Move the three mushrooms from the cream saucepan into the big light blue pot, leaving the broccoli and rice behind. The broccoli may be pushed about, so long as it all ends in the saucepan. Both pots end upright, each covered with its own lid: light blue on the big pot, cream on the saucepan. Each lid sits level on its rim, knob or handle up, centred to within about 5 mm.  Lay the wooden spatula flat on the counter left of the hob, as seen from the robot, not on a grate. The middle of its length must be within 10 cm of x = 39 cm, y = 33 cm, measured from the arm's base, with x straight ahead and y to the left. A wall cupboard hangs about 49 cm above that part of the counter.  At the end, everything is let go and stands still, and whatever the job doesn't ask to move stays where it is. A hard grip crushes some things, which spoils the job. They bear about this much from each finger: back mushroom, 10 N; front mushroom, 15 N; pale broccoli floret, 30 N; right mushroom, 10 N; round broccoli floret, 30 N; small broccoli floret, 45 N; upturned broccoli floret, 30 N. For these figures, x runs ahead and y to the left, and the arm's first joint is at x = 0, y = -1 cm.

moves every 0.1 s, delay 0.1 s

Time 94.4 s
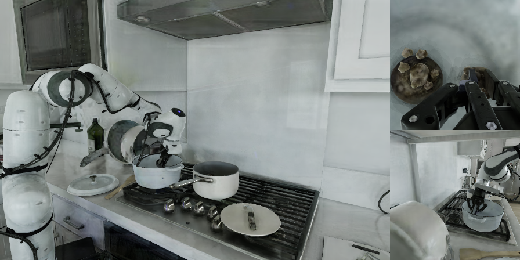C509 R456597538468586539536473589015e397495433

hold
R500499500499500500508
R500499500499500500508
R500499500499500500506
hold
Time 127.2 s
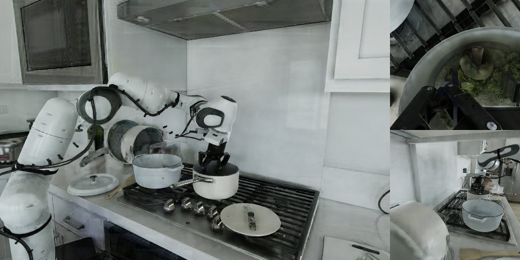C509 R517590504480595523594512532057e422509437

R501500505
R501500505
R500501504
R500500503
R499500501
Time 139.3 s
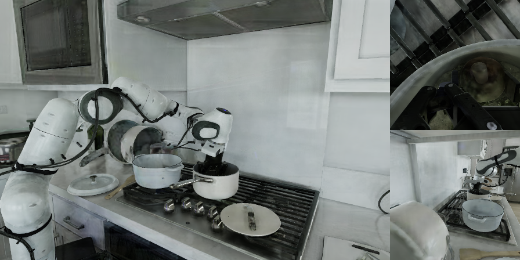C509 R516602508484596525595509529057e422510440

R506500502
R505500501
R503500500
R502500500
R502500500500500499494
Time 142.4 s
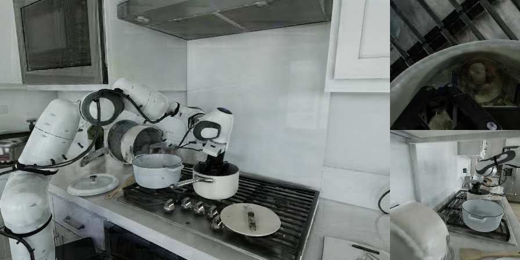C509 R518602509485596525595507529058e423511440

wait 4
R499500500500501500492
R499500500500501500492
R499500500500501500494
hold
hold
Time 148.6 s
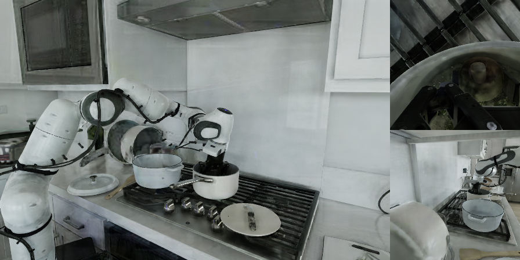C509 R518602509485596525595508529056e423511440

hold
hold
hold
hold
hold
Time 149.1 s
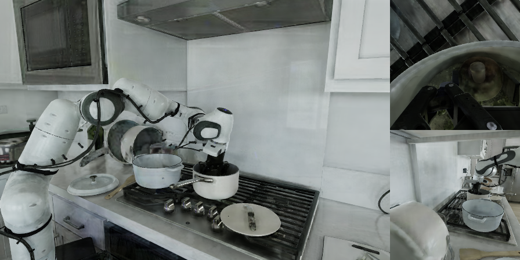C509 R518602509485596525595507529056e423511440

hold
hold
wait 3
R500500500499500500493
R500500500499500500493
R500500500499500500495
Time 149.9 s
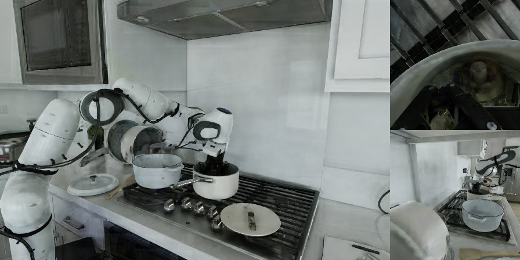C509 R518602509485596525595507529049e422510440

hold
hold
hold
hold
hold
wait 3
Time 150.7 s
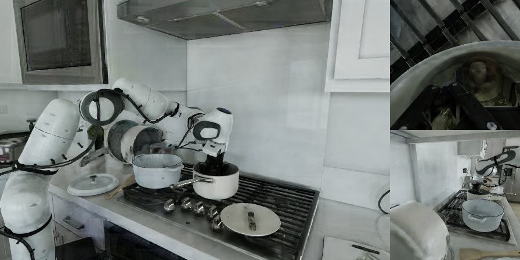C509 R518602509485596524595507530049e422510440

hold
hold
hold
R501500500500501500505
R501499500500501500505
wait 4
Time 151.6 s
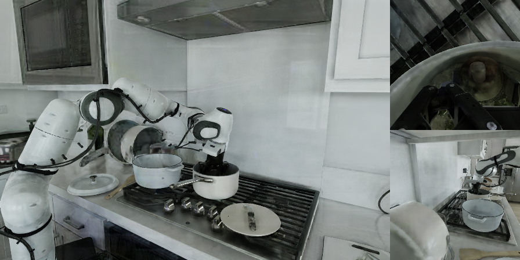C509 R518602509485596524595507529054e422510440

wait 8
R499501500500500501495
R500501500500500501495
hold
hold
hold
hold
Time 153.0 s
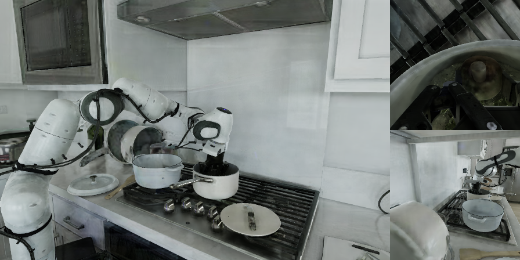C509 R518602509485596524595508529049e422511440

hold
hold
hold
hold
hold
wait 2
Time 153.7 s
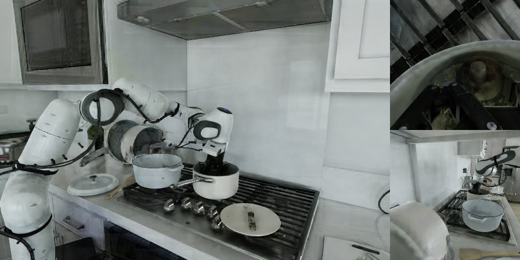C509 R518602509485596524595508529049e423511440

hold
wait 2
R499500500501500500506
R499500500501500500506
hold
hold
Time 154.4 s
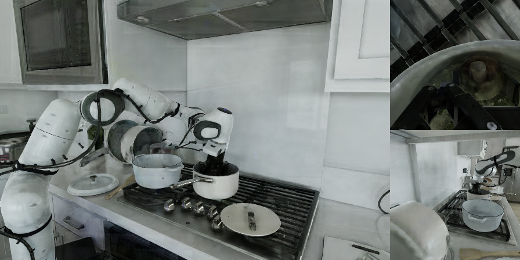C509 R518602509485596524595508529055e423511440

hold
hold
hold
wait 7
R500499500500500499493
R500499500500500499493
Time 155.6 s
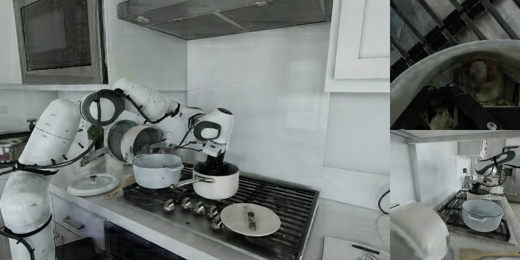C509 R518602509485596525595508529053e423511440

R500498500500500499495
hold
R499498499
R499499499
hold
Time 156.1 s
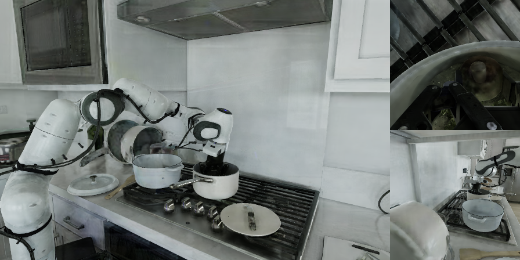C509 R518602509485596525596507528048e423511440

hold
hold
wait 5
R500500500500500500506
R500500500500500500506
R500500500500500500506
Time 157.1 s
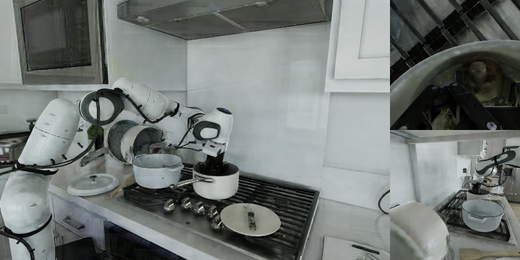C509 R518602509485596525596507528054e422510440

hold
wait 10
R500500500500500500495
R500500500500500500495
hold
hold
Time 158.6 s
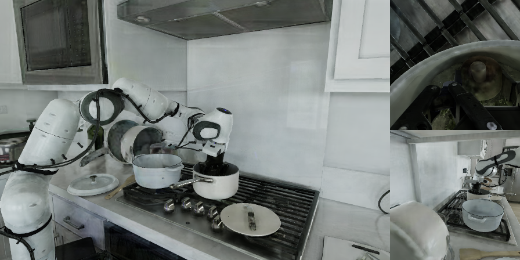C509 R518602509485596525596507528049e422510440

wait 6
R500500500500500500505
R500500500500500500505
hold
hold
hold
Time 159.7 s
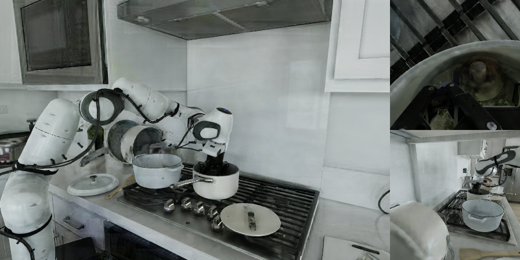C509 R518602509485596525596507528055e422510440

hold
hold
hold
hold
hold
hold
hold
hold
hold
R500500500500500500508
R500500500500500500508
R500500500500500500505
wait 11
R500500500500500500493
R500500500500500500493
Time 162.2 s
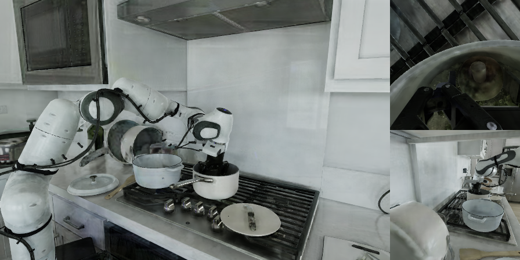C509 R518602509485596525596507528060e422510440

hold
hold
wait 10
R500500500500500500492
R500500500500500500492
R500500500500500500495
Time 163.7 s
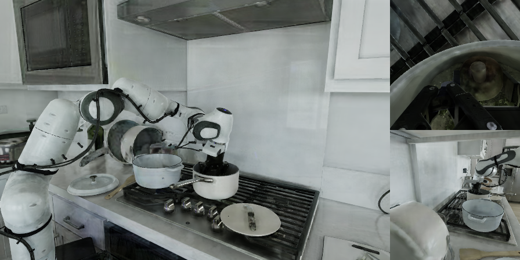C509 R518602509485596525596507529048e422510440

hold
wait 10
R500500500500500500506
R500500500500500500506
hold
hold
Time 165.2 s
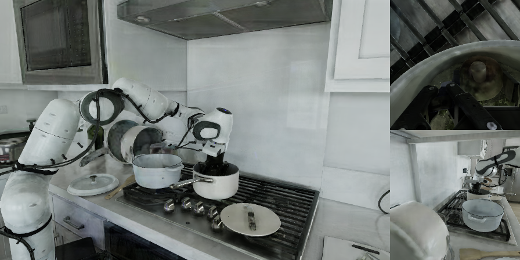C509 R518602509485596525596507529054e422510440

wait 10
R500500500500500500493
R500500500500500500493
hold
hold
hold
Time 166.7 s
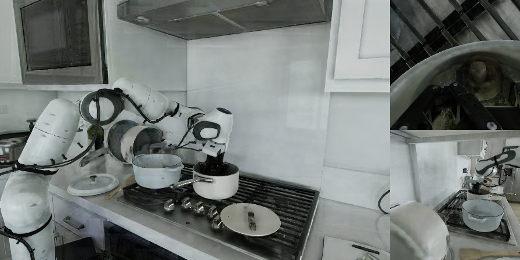C509 R518602509485596525596507529047e422510440

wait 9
R502491497
R503482495
R505468491
R506456488
R508446485
R509442484
R508458487
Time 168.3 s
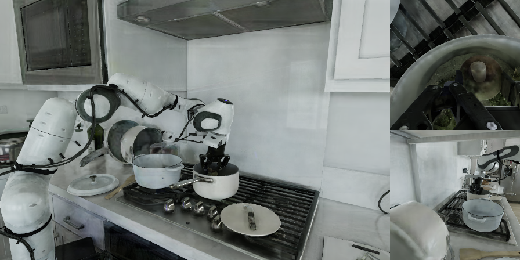C509 R520588506486595526596506529047e420508438

R506476491
R505493495497500502500
R504501497497500502500
R504502497497500502500
R506502498
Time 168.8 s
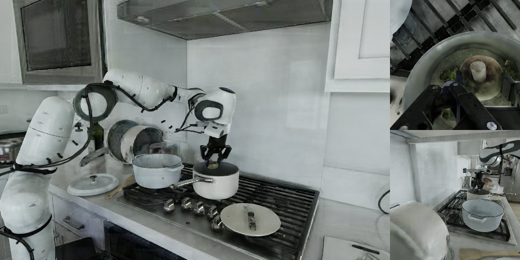C509 R520581504485595526595507530047e420508437

R506501499
R504500500
R502500501
hold
R498499501
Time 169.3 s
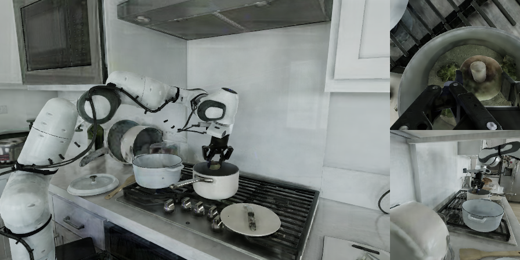C509 R522582504485596524595508529047e422509438

R498499500
R498499500
hold
hold
hold
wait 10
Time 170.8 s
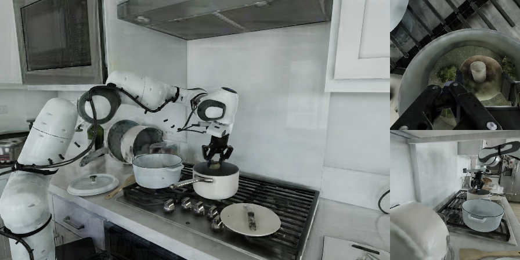C509 R521581504485596525595508529047e422509438

R499501499
hold
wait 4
R499479498501493498500
R498459497502486497500
R484458502502479496500
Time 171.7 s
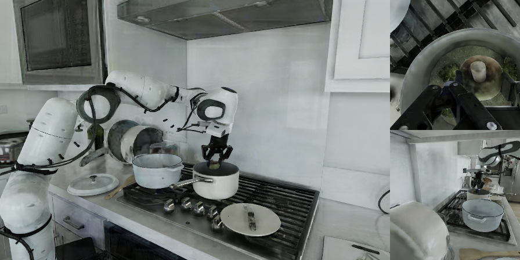C509 R520579503484596524594507532047e421508437

R473466507503476495500
R473481509502479496500
R466494511502479496500
R461502511502479496500
R461505510502480496500
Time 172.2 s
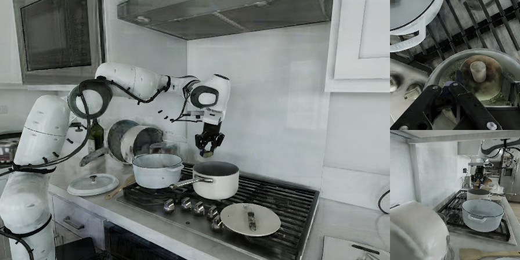C509 R510569507482596523584503555047e415504435

R460504511502480495500
R458503512503479494500
R462502511503480494500
R461502511503480494500
R460502511503479493500
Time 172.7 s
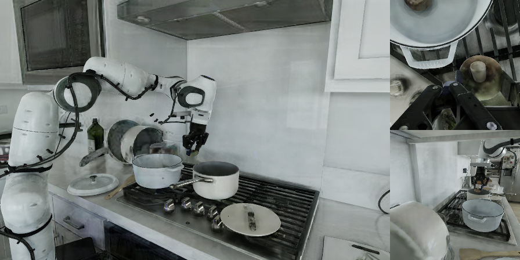C509 R494569512480596521569499573047e406498432

R464502510503481494500
R462502511504480494500
R461502512504479494500
R465502511504480494500
R466509512504481494500
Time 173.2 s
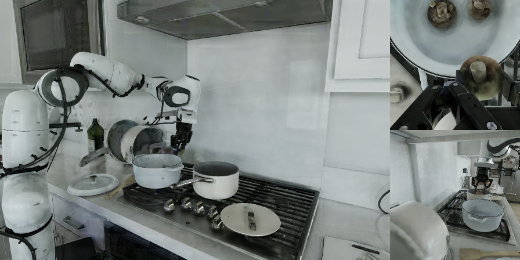C509 R477569516479596518549494587047e398495429

R467516513504481494500
R476517510503485495500
R484527508503490496500
R492535508502494496500
R496542508502496497500
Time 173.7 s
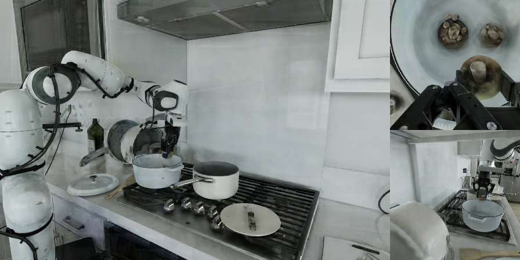C509 R466577520480596517535491593047e392493427

R497545509502497498500
R499542510502498498500
R501538511502498498500
R503532511503498499500
R504525511503498499500
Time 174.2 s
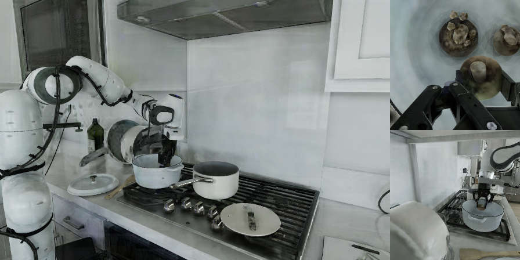C509 R463591520481597516534491594047e393493428

R505520512503498499500
R505516512503498499500
R504514513503499499500
R504513513503499500500
R505512512503499500500
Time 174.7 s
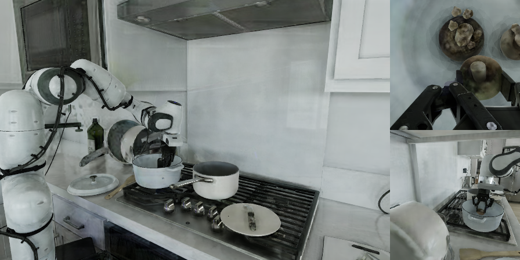C509 R462597521481597516534491594047e394494429

R505512512503499500500
R505512513503499500500
R505510513504499500500
R506507512504499500500
R506504512504499500500
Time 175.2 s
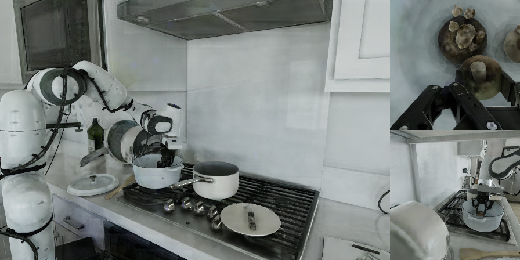C509 R462600521482597515533492594047e394494430

R506503511504499500500
R506502512504499500500
R506502511504499500500
R505502510
R504502507
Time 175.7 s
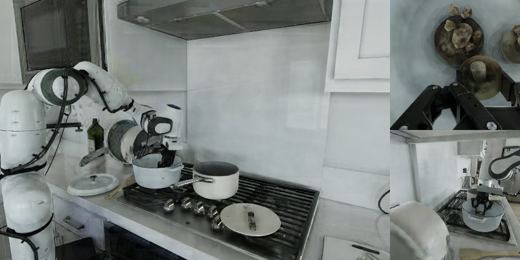C509 R463601523482597518533489594047e395494431

R504501505
R503499503
R502498502
R501498501
hold
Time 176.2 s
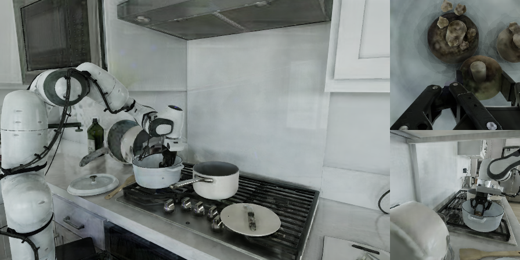C509 R464601524482597519533488594047e396495431

hold
hold
hold
hold
hold
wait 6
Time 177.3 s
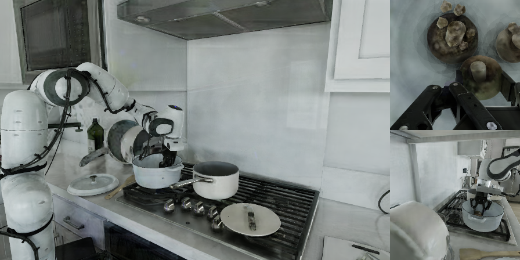C509 R463601524481596519533488594047e396495431

hold
R500499500500500500511
R500499500500500500511
R500499500500500500508
hold
hold
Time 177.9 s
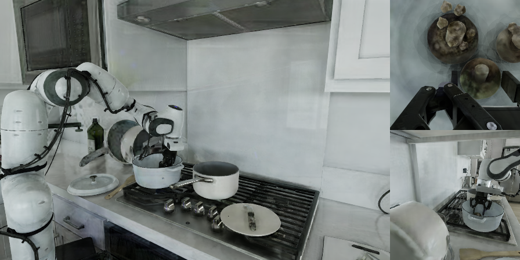C509 R463601524481596519532488594058e396495431

hold
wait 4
R504477495501497499500
R509453491503494498500
R512433487505491497500
R513422483506489497500
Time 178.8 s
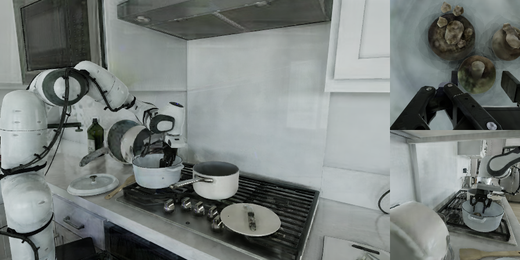C509 R465592523481596519529486595058e394494429

R501435475507485496505
R489452470509482496505
R476476466510480495500
R467492463511479495500
R468501466509483496500
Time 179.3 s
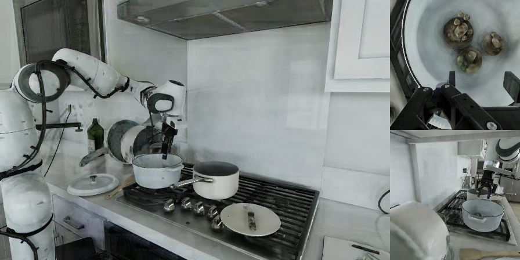C509 R463573515480595525507475597063e385491420

R466504464509483495500
R466504463510483494500
R470504468509485494500
R469503467510485494500
R467503466511483493500
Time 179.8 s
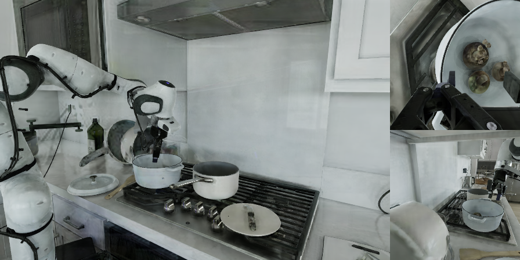C509 R453573503477593530486466593063e374490409

R470504471510485494500
R467504469511484493500
R465503468511483493500
R468503472510485494500
R463504475511483494500
